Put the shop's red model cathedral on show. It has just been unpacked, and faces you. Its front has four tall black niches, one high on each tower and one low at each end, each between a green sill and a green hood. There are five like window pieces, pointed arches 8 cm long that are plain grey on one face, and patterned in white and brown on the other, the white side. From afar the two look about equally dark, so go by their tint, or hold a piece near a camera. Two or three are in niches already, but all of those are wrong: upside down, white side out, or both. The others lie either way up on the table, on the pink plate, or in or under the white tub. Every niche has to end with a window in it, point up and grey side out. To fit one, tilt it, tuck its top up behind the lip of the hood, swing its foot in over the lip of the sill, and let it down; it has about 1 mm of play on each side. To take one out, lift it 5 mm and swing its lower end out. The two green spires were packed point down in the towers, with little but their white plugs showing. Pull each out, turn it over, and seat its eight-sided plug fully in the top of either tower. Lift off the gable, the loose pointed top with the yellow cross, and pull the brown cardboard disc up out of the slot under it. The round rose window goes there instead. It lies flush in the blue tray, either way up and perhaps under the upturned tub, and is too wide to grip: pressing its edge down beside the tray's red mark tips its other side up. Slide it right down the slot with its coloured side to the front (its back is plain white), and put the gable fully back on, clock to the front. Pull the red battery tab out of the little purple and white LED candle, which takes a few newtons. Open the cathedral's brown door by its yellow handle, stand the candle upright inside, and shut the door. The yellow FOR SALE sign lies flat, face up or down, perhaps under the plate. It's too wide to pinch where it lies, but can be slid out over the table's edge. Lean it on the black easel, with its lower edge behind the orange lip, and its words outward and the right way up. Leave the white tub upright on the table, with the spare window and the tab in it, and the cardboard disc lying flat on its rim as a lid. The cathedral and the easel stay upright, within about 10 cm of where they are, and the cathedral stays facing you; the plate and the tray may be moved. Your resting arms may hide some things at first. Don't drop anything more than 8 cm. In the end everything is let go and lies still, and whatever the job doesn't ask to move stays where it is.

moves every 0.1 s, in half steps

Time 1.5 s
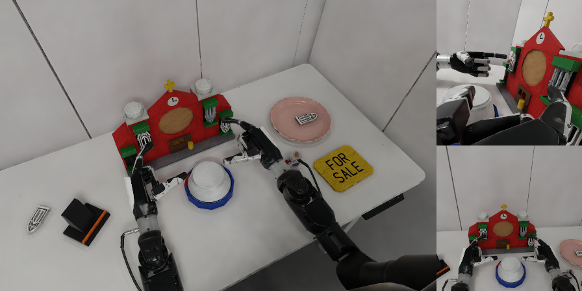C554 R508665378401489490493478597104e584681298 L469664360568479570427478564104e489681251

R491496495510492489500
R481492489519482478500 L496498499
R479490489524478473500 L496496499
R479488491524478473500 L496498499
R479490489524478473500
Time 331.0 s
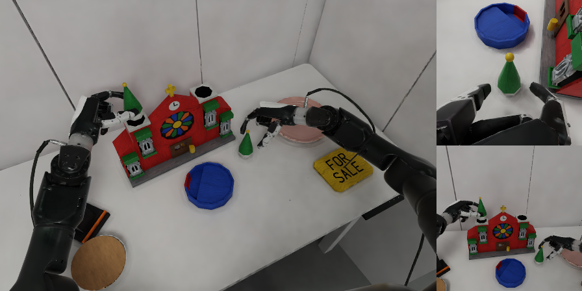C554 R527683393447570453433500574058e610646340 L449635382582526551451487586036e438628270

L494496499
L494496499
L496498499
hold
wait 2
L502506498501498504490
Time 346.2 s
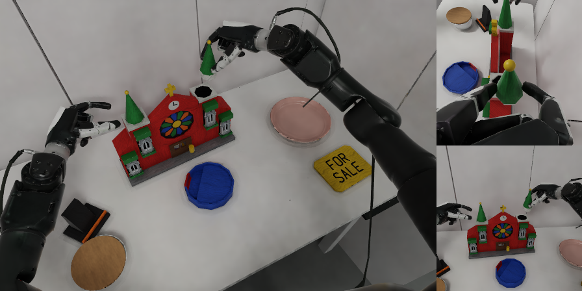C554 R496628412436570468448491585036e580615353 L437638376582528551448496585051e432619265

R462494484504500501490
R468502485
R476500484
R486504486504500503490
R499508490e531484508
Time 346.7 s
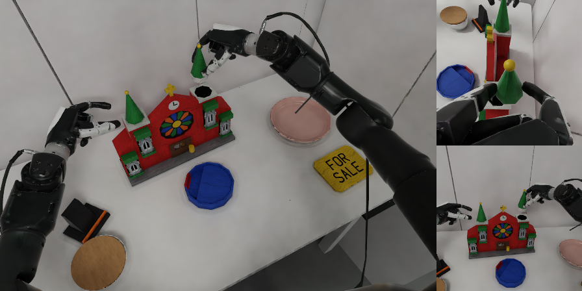C554 R490629409434569470449489585036e577616352 L437638376582528551448496585051e432619265

R505512491504502503490e539476510
R520516503511502493490
R516502502508502499490
R505504493
R503506492504498503490
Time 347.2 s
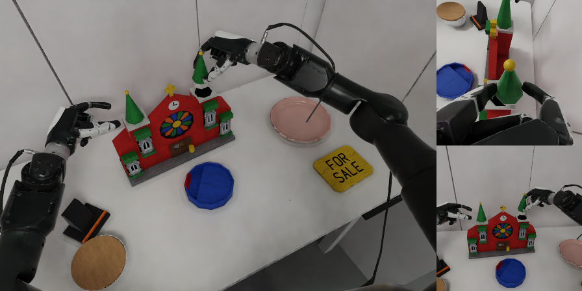C554 R491633408435571474450485585036e583614353 L437638376582528551448496585051e432619265

R505504495
R504498499
R500492498
R498488498
R498488498
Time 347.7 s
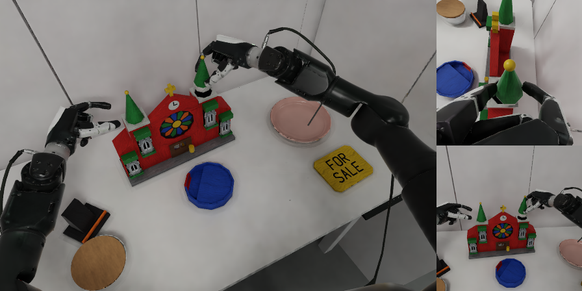C554 R492635408435571474450486585036e584616353 L437638376582528551448496585051e432619265

R498488500
R498490500
R500492500
R502494500
hold
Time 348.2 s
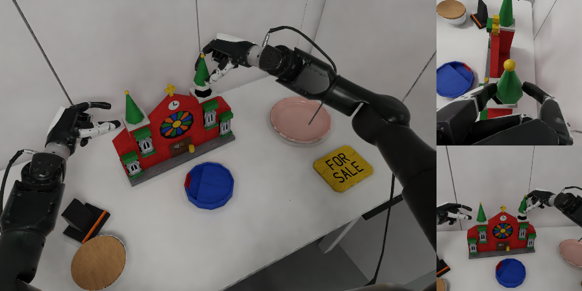C554 R492634408434571474450485585036e584615353 L437638376582528551448496585051e432619265

hold
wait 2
R499510496
R497520492498502502490
R501526490
R505532491
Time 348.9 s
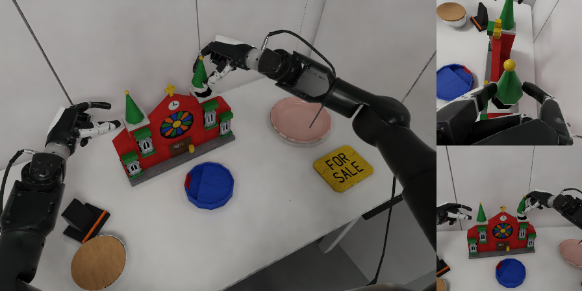C554 R491635406433569474450484585036e585616353 L437638376582528551448496585051e432619265

R510528497
R510522497497502495490
R508514497e508486503
R507512497
R503508496
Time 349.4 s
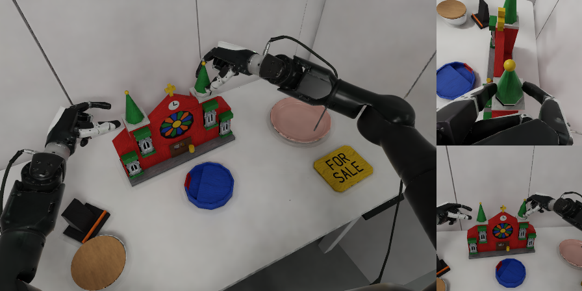C554 R493638405434570473451486586036e587615354 L437638376582528551448496585051e432619265

R503506496498500498490
R503506496494500497490
R500506498491500495490
R498506502491500493490e485466504
R498506502491498491490
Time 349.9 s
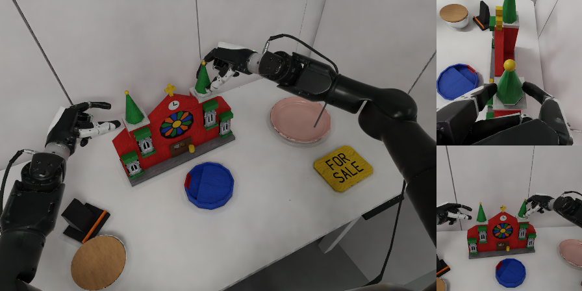C554 R493639406435570470451492587036e586612354 L437638376582528551448496585051e432619265

R498506502493498491490
R497506504491498493490
R497510504491498495490
R497512504493500495490e484478500
R499516504e490480501
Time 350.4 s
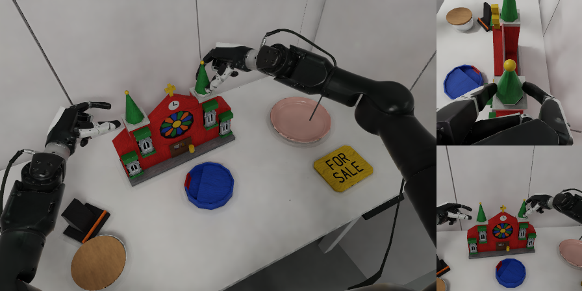C554 R492640406438570465450500587036e582608354 L437638376582528551448496585051e432619265

R501516506
R499512504
R500508502
R500504500
hold
hold
R500504500
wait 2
R500506500
R500508498
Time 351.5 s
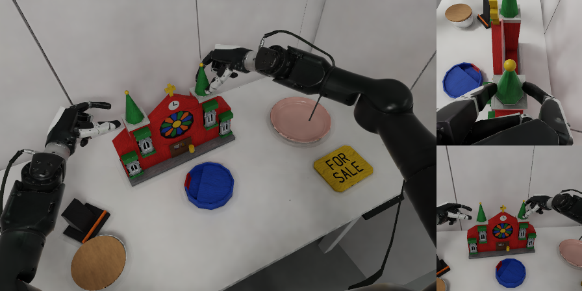C554 R492642406439571465450500587036e581606354 L437638376582528551448496585051e432619265

R498510498
R498512498
R500508500e500492500
R498506498e500490500
R500508498
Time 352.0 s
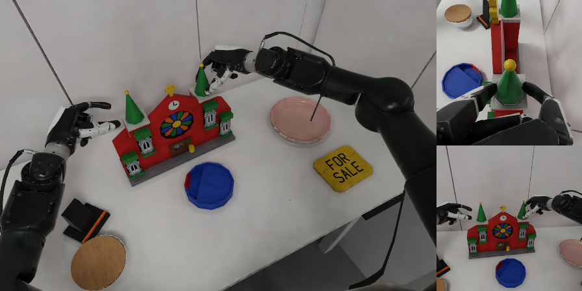C554 R492642406438570465450500587036e581605354 L437638376582528551448496585051e432619265

R500506498
R500506498
R500508498
R500506500
R500506500
R500506498
R498506498
R500506498
R500506498
R498506498
R500504500502500498490
R500500500
R500500500502500500527
R500502500500500500527
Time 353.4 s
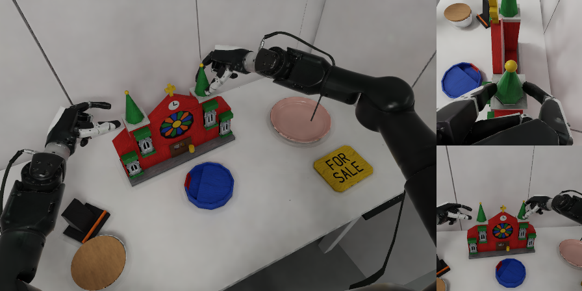C554 R492642407438571465450499587042e581605354 L437638376582528551448496585051e432619265

R500502500500500500515
R498502498500498500505
R499500496
hold
hold
R523472511
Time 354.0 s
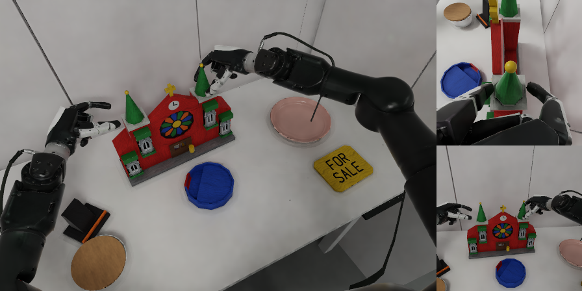C554 R492643406439571465449499586049e582605354 L437638376582528551448496585051e432619265

R541442524
R565452523502496502500e550458505
R578474519505492505500e568474504
R567502512506492501500
R567522499504492499500
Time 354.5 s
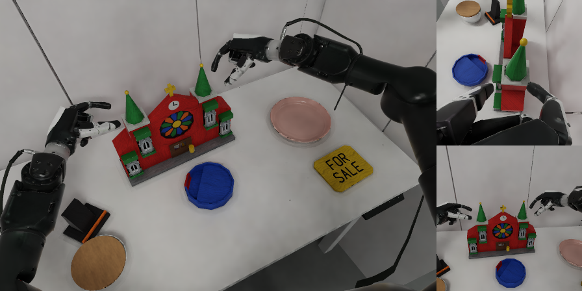C554 R505636409439571463445496583049e593600355 L437638376582528551448496585051e432619265

R568528489506488501500
R575532484506484501500
R557526496502494500500
R559524496502496498500
R562522487507490497500
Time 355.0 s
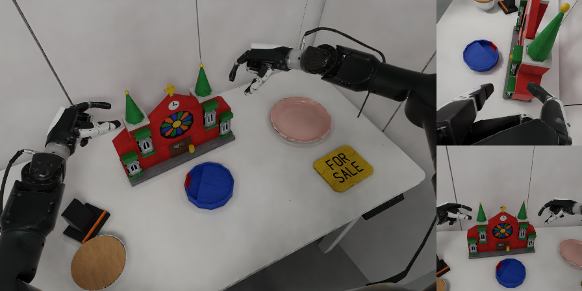C554 R518642406443572461437492577049e605603354 L437638376582528551448496585051e432619265

R572524480508488497500
R556518492504496499500
R556524490503496496500
R559526482505494497500
R566528475503492494500
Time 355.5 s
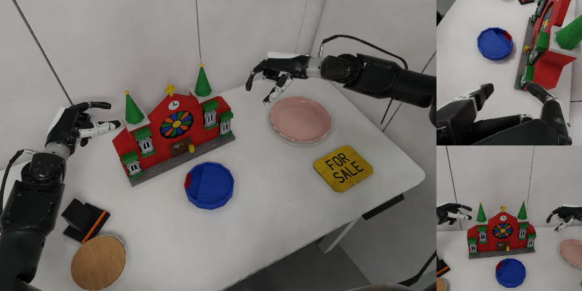C554 R529646402447575460432490572049e615604351 L437638376582528551448496585051e432619265

R552522487
R550526489499498494496
R555532482497498493500
R564542475495496491500
R551532485495500491500
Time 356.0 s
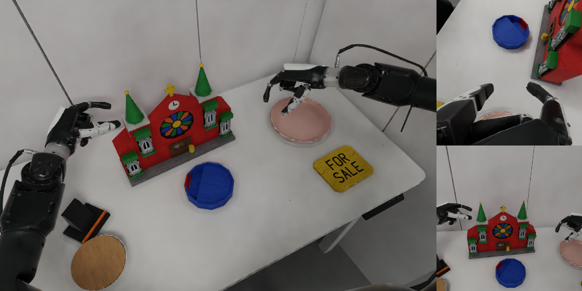C554 R543654399452577458430495571049e625604348 L437638376582528551448496585051e432619265

R550530489497500492500e530514486
R555532485497498490500e533514482
R563540483496500487500
R548528491497502492500
R548524489499500490500
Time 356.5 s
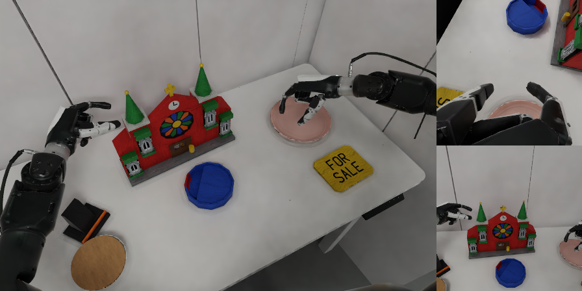C554 R555662396459580457429502571049e631606345 L437638376582528551448496585051e432619265

R557528486502496486500
R569534483500496484500
R550526489499500490500e527508484
R550524489502500488495e527508484
R558526488504498486495
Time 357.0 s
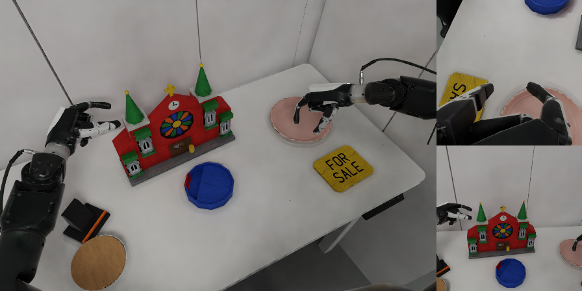C554 R567668393470585457428509569048e636606342 L437638376582528551448496585051e432619265

R571530486505498482500
R576532489505498480500
R574534488505498478500
R572534488505498478500
R548520491504500486500
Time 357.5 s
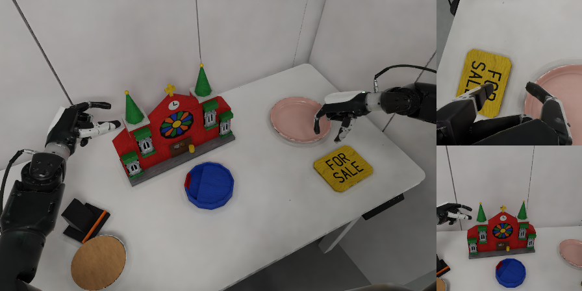C554 R583676390486591461428518568047e642605338 L437638376582528551448496585052e432619265

R543520494504500486500
R543524496506500485500e516508486
R545526496506500485500e516510486
R539522493504502488500
R531516496503500490500
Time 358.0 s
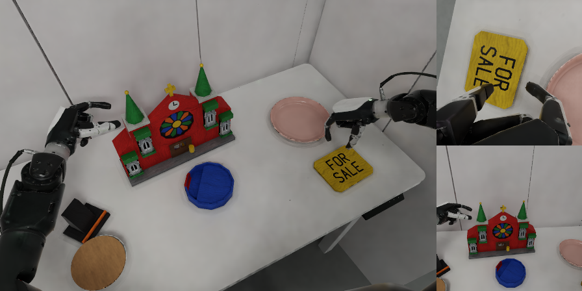C554 R592682389497593464430523567047e645605335 L437638376582528551448496585052e432619265

R518516499
R508516501
R502518498
R502518498
R500518498
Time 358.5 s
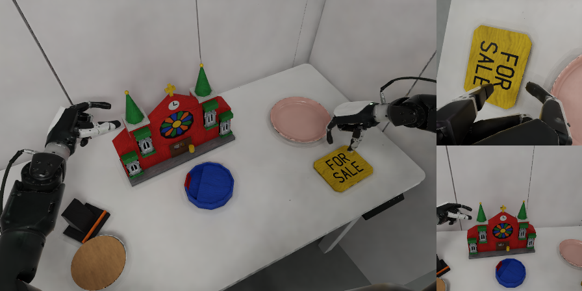C554 R593685389498594466430523568047e645606335 L437638376582528551448496585052e432619265

R502518500
R502516500
R502510502
hold
hold
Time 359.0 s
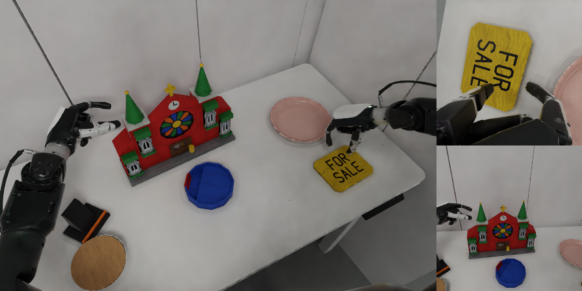C554 R594687389498594465431524568047e645608335 L437638376582528551448496585052e432619265

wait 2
R509506505505500497500
R519512509509500491500
R525516510512500488500
R525518508510500485500
R514512502505500491500
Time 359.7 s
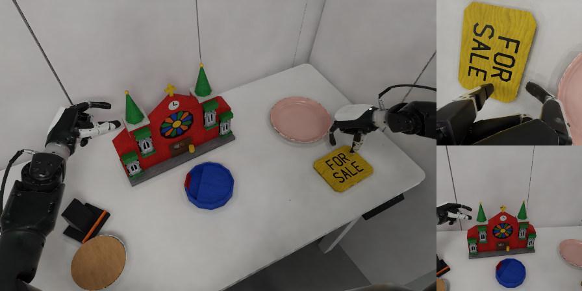C554 R598690391506596473432524569047e645608335 L437638376582528551448496585052e432619265

R512510502505502493500
R511510506507500493500
R514512504507500491500
R508508501505500495500
R506508501505500497500
